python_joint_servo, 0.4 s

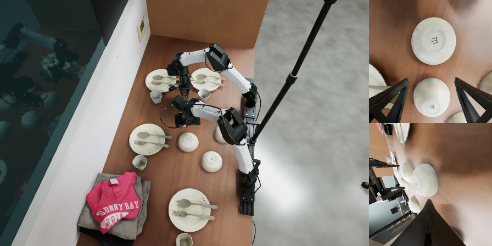R joints -11 140 111 -87 -45 -36, 395 -196 69, -18 75 -63, 17 -61 -77, 0. L joints -35 121 93 -51 8 39, 358 -23 74, 9 -24 -97, -96 -27 -2, 88. Camera 255 695 1252, 8 -52 -85, -99 -16 0
right.servo_j([-0.184, 2.441, 1.934, -1.516, -0.786, -0.620])
right.gripper.move(0.000)
left.servo_j([-0.610, 2.114, 1.627, -0.889, 0.137, 0.689])
left.gripper.move(0.088)

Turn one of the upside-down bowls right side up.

right.servo_j([-0.174, 2.479, 1.939, -1.509, -0.796, -0.625])
left.servo_j([-0.615, 2.122, 1.619, -0.887, 0.153, 0.696])
left.gripper.move(0.089)
